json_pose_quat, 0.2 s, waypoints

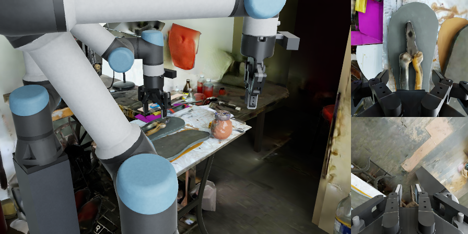R 322 -304 304, -4 1 -100, -68 -73 1, 26. L 398 173 93, 0 0 -100, 17 -98 0, 80. Camera -329 -755 596, 61 68 -40, 74 -67 0
{"right": {"position": [0.322, -0.304, 0.304], "rotation": [0.000, 0.931, -0.364, -0.019], "gripper": 0.026}, "left": {"position": [0.398, 0.173, 0.093], "rotation": [0.002, -0.996, -0.087, 0.000], "gripper": 0.080}}

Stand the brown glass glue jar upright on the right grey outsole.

{"right": {"rotation": [0.002, 0.932, -0.363, -0.020]}, "left": {"position": [0.400, 0.172, 0.096], "rotation": [-0.002, -0.996, -0.086, 0.000]}}
